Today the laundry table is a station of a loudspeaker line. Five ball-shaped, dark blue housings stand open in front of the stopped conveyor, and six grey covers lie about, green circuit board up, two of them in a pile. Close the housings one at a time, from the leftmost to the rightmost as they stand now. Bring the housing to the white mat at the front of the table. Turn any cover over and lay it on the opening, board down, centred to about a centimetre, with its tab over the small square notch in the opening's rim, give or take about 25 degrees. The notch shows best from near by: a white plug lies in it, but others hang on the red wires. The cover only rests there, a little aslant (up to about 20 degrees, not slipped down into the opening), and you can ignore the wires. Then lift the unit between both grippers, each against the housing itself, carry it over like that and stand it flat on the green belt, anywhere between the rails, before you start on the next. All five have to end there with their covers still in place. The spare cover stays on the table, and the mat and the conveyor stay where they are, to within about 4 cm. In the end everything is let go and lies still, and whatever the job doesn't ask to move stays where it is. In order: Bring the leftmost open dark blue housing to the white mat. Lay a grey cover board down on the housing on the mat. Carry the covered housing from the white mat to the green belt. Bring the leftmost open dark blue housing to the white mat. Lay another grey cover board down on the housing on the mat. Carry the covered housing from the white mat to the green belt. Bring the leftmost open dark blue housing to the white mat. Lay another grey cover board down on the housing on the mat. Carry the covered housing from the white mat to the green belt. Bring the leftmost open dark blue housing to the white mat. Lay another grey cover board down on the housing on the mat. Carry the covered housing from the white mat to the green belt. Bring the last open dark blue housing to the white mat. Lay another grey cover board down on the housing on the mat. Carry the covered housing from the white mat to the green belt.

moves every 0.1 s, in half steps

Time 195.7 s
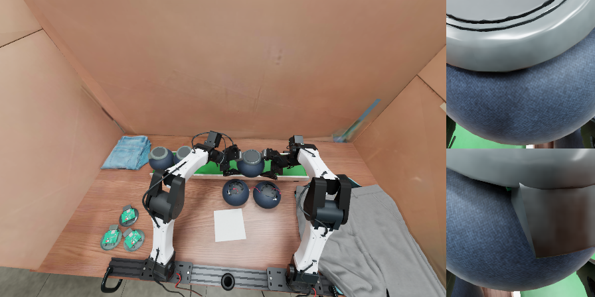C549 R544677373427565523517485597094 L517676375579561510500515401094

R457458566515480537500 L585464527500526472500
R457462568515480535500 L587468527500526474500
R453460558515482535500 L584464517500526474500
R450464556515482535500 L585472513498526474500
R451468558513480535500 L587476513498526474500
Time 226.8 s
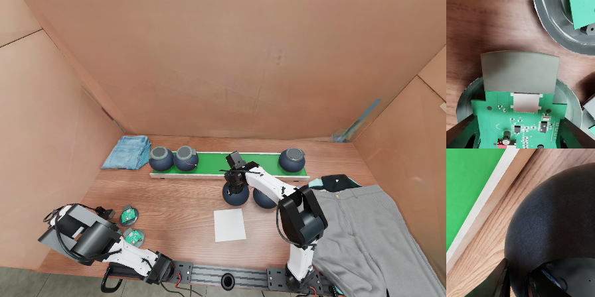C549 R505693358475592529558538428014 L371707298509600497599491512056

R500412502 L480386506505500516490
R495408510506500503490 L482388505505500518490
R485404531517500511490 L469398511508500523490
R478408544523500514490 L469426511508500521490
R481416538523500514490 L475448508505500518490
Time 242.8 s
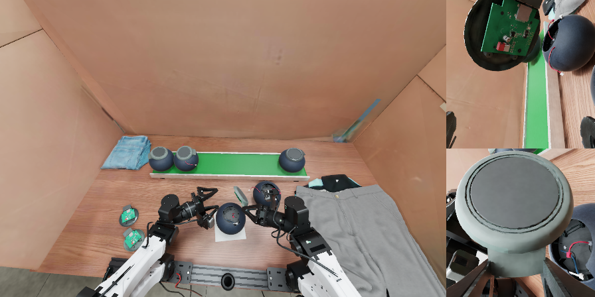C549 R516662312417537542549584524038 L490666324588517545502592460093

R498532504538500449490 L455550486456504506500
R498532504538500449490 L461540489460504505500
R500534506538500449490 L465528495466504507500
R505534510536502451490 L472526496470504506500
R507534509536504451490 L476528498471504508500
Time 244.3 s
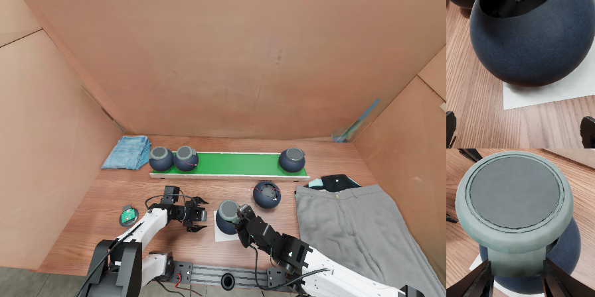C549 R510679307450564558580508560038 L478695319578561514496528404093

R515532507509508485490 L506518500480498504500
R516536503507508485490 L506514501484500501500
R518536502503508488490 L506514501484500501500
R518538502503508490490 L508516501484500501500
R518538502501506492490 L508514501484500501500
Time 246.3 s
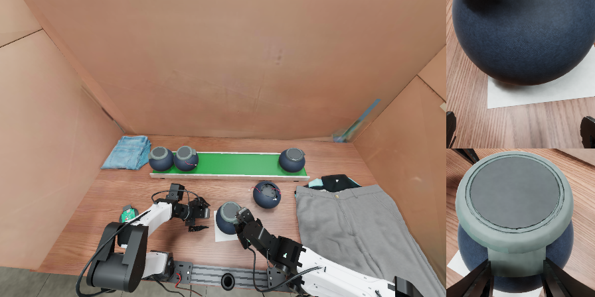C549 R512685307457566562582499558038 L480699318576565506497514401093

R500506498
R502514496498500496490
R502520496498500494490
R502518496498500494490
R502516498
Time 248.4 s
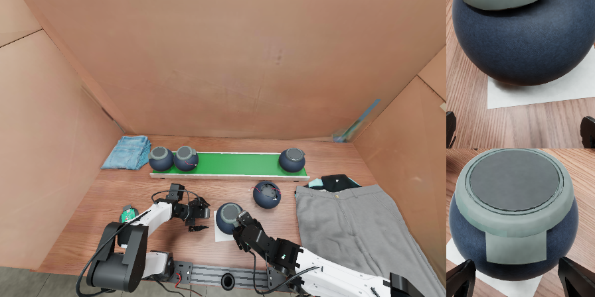C549 R513690305460569560581497558065 L480699318576565506497514401093

R526468478504490504529
R527472488506480505529
R530496498506466501514
R532526499505450494500
R524540498505436490500
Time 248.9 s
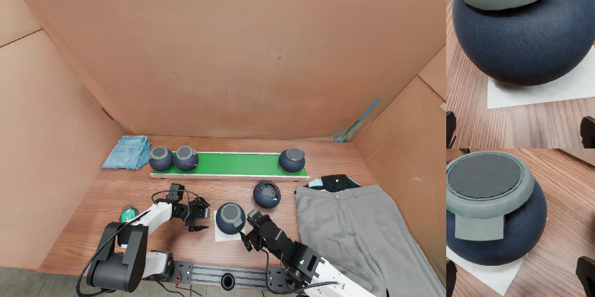C549 R523688307455565561578496563093 L480699318576565506497514401093

R510538495507424493500
R499532492508418497500
R495532490508414497500
R491528493510412501500
R490518499514414505500
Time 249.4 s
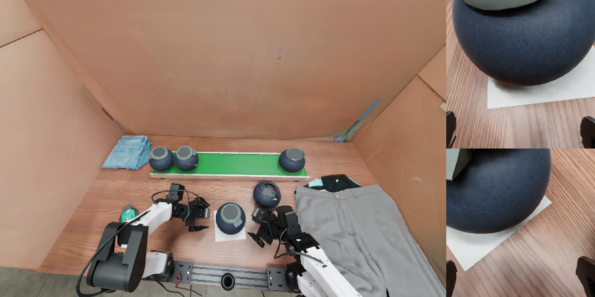C549 R530700309442571539552495585093 L480699318576565506497514401093

R487500515523418510500
R485484531531426513500 L502502500
R484474529531442515500
R478478526527456514500 L508508499
R474482520521468512500 L514510499
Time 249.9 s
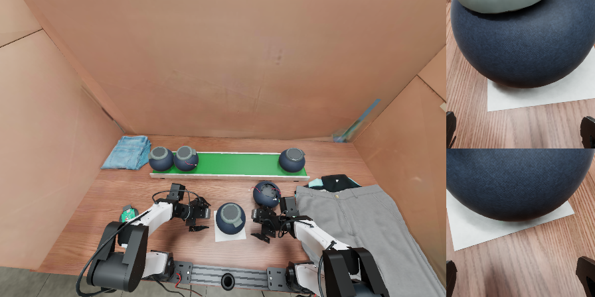C549 R530704312431569521522492597093 L480699318576564506496514401093

R476488520515478511500 L516514497
R479484518513484511500 L509516491492496501500
R477482514509488511500 L505522488490496501500
R475484512509490511500 L505526486490496503500
R473486512507492511500 L509526485492496503500
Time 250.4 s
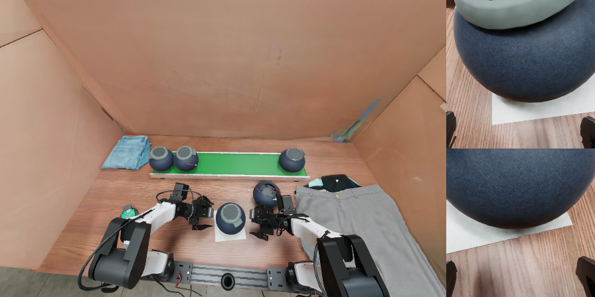C549 R528705314429568520515486598093 L484700320577563506495516401093

R474490506501494510500 L509526483492496503500
R478492500497496510500 L503524484490496503500
R484492497497498508500 L499524484490496503500
R488492497497498508500 L497520486492496503500
R490492495495498508500 L495518488494496502500
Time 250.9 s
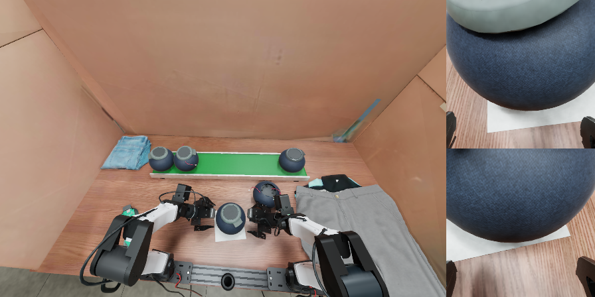C549 R525705315428566521513484598093 L486701319577563506495515401093

R492492497497498508500 L495516486494496502500
R492492497497498506500 L495516486494496504500
R492492495497498506500 L495516486494496504500
R492492497497498506500 L495510492
R494494497499498506500 L498506496
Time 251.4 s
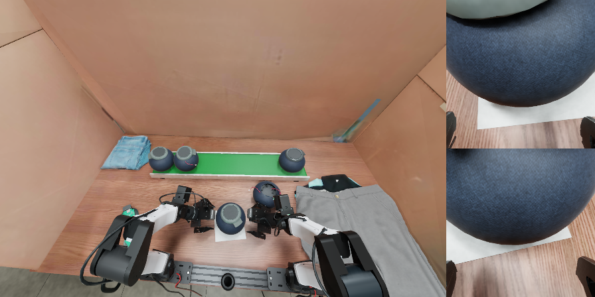C549 R525705315427565520513485598093 L485703318576564505496512401093

R496494498 L498502500
R498496500
hold
hold
hold
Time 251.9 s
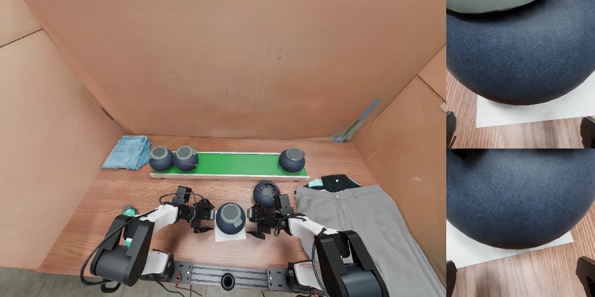C549 R524704314426564519513486598093 L485703318576565505496512401093

hold
R496500502 L504498500
R494500502 L508498499
R482500503 L518498501
R474500506 L524500500
R468500505498500500500 L530498496498500496500
R468502503496500500500 L532498493496500496500
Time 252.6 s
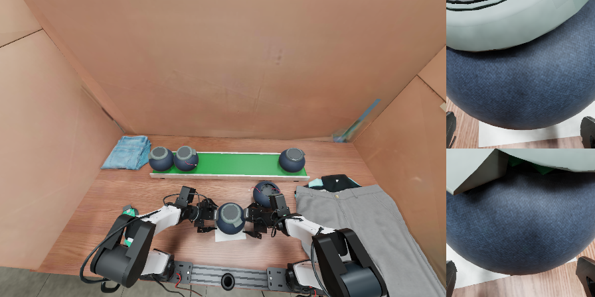C549 R519704315424562517510485598093 L490703318577563505495515401093

R470494500498498504500 L531492487493504493500
R472486498499496508500 L529488486493506489500
R466470499503490514500 L531474487497510482500
R460456499508486519500 L537460489500514478500
R456432506514484523500 L542436497504516476500
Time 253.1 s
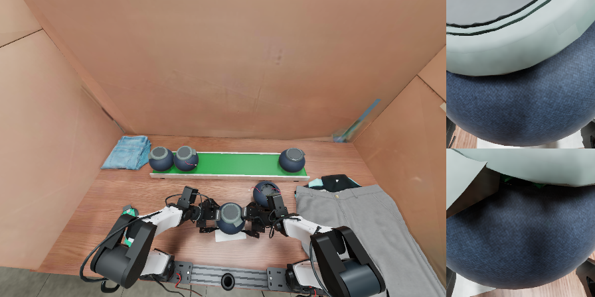C549 R518704315424563518513487598093 L491702318577563506495514401094

R451408514518482525500 L547410504510516471500
R451378514520482526500 L547380506511516469500
R451352516522482528500 L549354508513518467500
R452336508522482528500 L548338500511518467500
R452362504520480528500 L548364498509518467500
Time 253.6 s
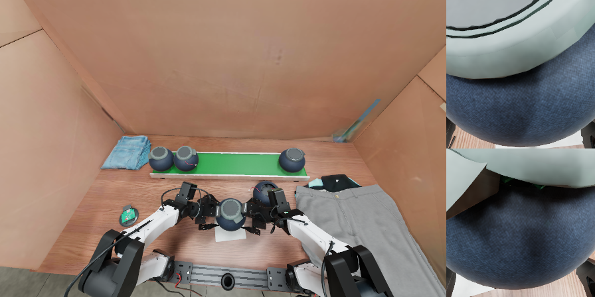C549 R518693317425563521513484598094 L491692319577563509496518402094

R454358498519480531500 L548360492507518467500
R455364490512478529500 L545366484503520468500
R455358488515478531500 L545360482503520468500
R455378492517480531500 L545380486505520467500
R455398490517480531500 L545400486505520467500
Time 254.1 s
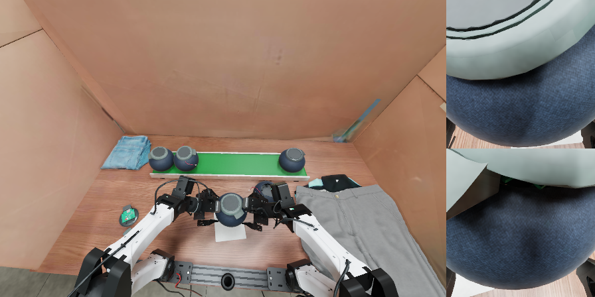C549 R518682318425563522514482597094 L491680320577563510497520402094

R455414488512478529500 L547416482501520468500
R455418486510478529500 L545420480499520468500
R455418486510478529500 L545422482501520468500
R455420488510478529500 L545422482501520468500
R455420488512478529500 L545422482501520468500
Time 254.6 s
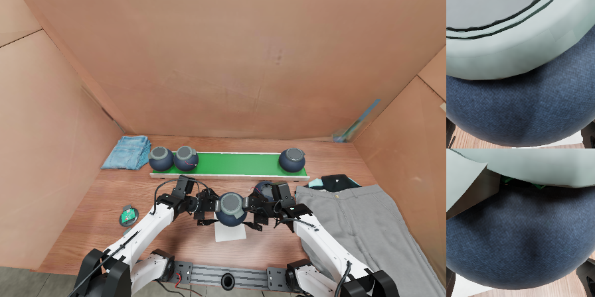C549 R518681318426563522514482597094 L491680320577563510497520402094

R455420488512478529500 L545422482501520468500
R455422486512478529500 L545424482501520468500
R455422488512478529500 L545424482501520468500
R455424494510478529500 L547426488499520468500
R458426499508478529500 L550428494499520468500
R462432521506478530500 L555434515495520468500
R467438541504478528500 L561440533494522470500
R471438559504478530500 L566440551493522468500
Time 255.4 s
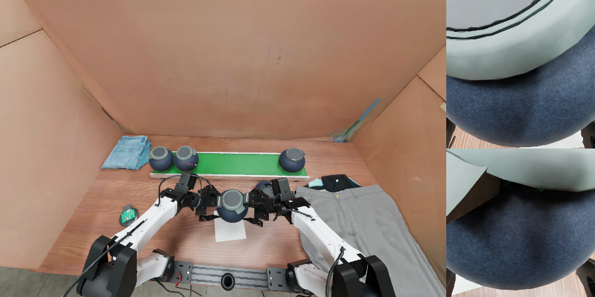C549 R519682323426565520514485598094 L493681325576565508497517401094

R472432571508478529500 L569436560497522468500
R469428561513478531500 L566432551499522466500
R467426561513480531500 L568430551501522466500
R467426565513480531500 L571430552501522466500
R467428565513480531500 L571430552501522466500
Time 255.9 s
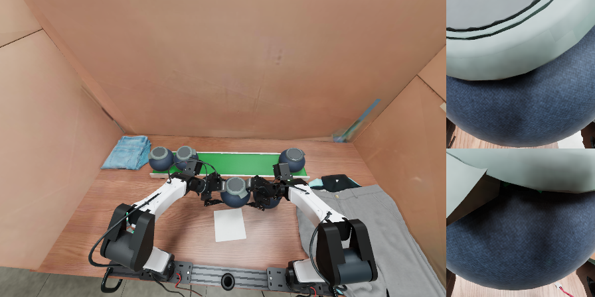C549 R523682337427565520514486598094 L497681339576565508497516401094

R465428567513480531500 L573432554499522466500
R466428569513480531500 L575432554499522466500
R463430565513480531500 L574432550499522466500
R461432565511480533500 L574434548499522468500
R461434567511480531500 L576436550497522468500
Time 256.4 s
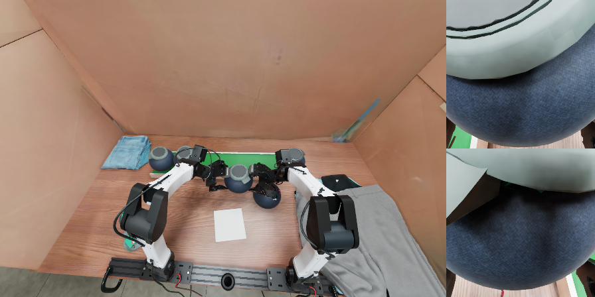C549 R528681355427565520513484598094 L501680357577563509497517402094

R459434564511480531500 L576436544497522468500
R459436564511480531500 L578438544497522468500
R457438566511480531500 L580442546497522468500
R455440562513480531500 L580444542499524468500
R455446562510482529500 L582450541498524470500
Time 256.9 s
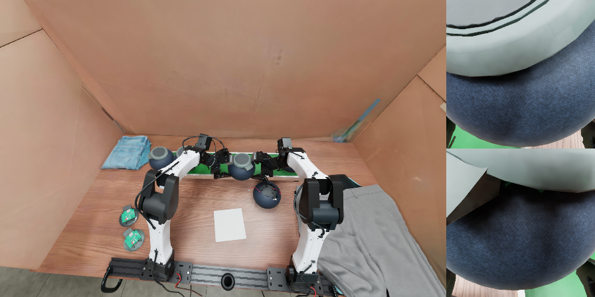C549 R532680370427565520513484598094 L506679372578562509498517402094

R453448566510482529500 L584452543498524470500
R451448560510480529500 L581452537498524470500
R449456560508480529500 L583460535496522470500
R447460563508480529500 L587464537496524472500
R442456547510480529500 L582462519498524472500
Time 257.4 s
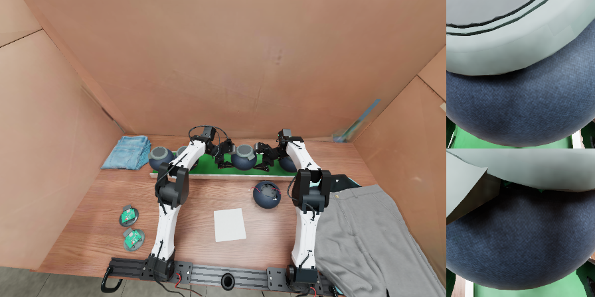C549 R537683387426565519513487598094 L510682389578562508498515401094

R439464535510480529500 L579468508498524472500
R434466532510480529500 L578472502496524472500
R434474524512482529500 L578482496500524472500
R431486512510482527500 L575492484498524472500
R428490500510480527500 L570498472498522474500
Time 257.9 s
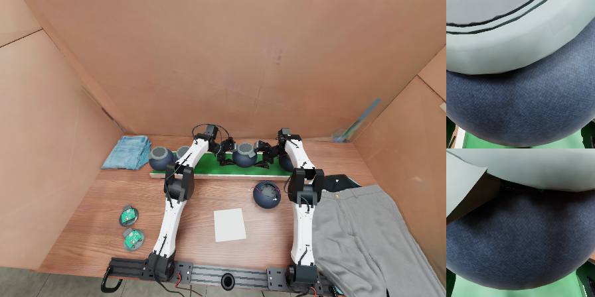C549 R539689393426565518514489598094 L512687395578562506498513401094

R427490496510482525500 L568500468498522474500
R431490492508482523500 L561502467496520478500
R434500483502484520500 L553510461493520483500
R449502484501486516500 L541512466491516487500
R463506487501488510500 L530516473493512491500
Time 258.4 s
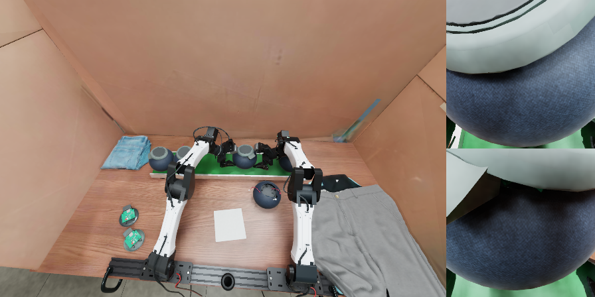C549 R539692394426564518514488598094 L513691396578562507498514401094

R479500492502492506500 L513512483495506492500
R498496496504494502500 L497510492496502494500
R512482495502498500500 L482494496495496492500
R526472496502500498500 L464482497493490489500
R529454492498508496500 L455462494495484482500
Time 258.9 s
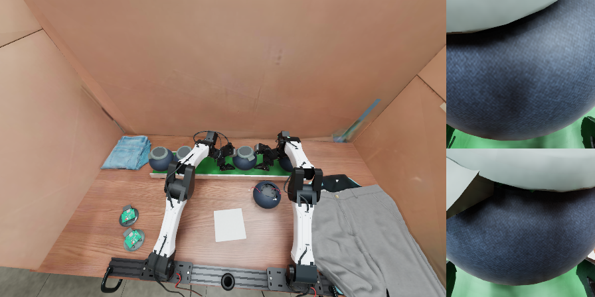C549 R540692392426565516513491599094 L511697394580560505499509400094

R527442490498514496500 L447432494496480476500
R524434478490526497500 L457430494496484478500
R521426466482536496500 L475444492497490482500
R519434464477540494500 L500478496497500486500
R517452466475540494500 L512500501495504492500
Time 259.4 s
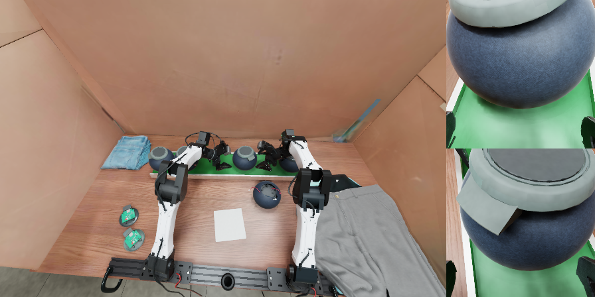C549 R542684387428567519527502596094 L506690393584553511508508401094

R518472472477534494500 L516504505500506494500
R516484477481530494460 L517510511500506494500
R515484483487524493460 L517518511498508496500
R513482485489520493470 L519522508498508496500
R511478489493516493488 L521520506500508496500
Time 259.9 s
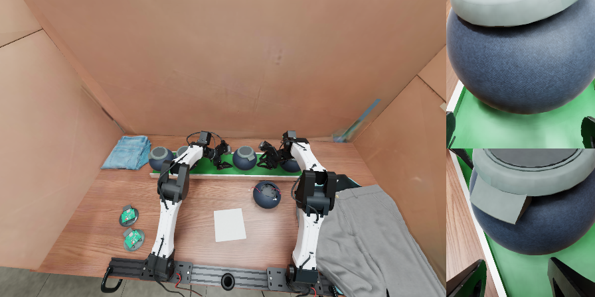C549 R543683383432570520541514590046 L508692394585552509507507400094

R511478489495514492495 L520516504502508496500
R511480489498514494500 L518514504502508496500
R511480489498512494500 L517514507502508498500
R509480491500510494500 L512512505502508498500
R508480495503506494500 L510510503502506498500
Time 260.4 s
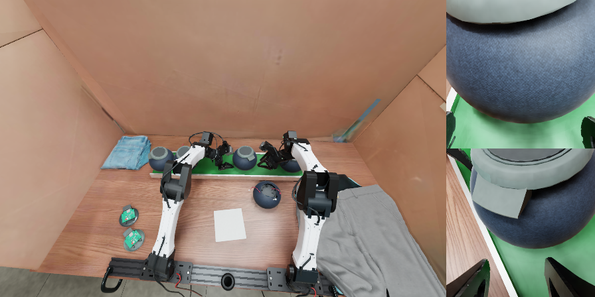C549 R543683381434572521547518587044 L510694395585552507504507400094

R508482495503504494500 L508506501502506498500
R510482497505504494500 L506506501
R510482497505504494500 L506506503
R508482499506502496500 L506506503
R504490500 L506508500
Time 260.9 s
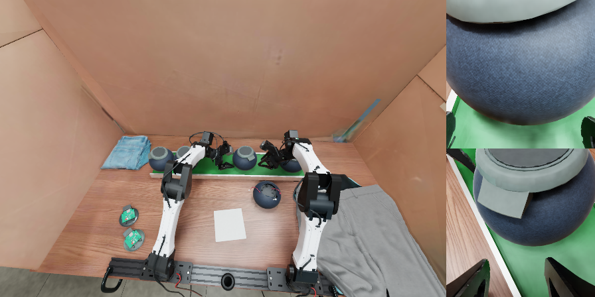C549 R544680381435573523548515586044 L510695395585552506503507400094

L504504500
hold
hold
hold
hold
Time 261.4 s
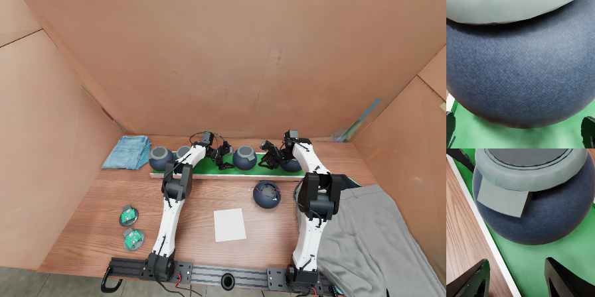C549 R544680381436573523549515586044 L511695395586551505502507400094

hold
R500492496498502500500 L502502500
R500484494496506500500 L504500498
R501476482488516499500 L514500495
R502468472480524500500 L521502492500500498500
R503470464474534498500 L533504487500502496500
R505478457468540499500 L539508481496502496500
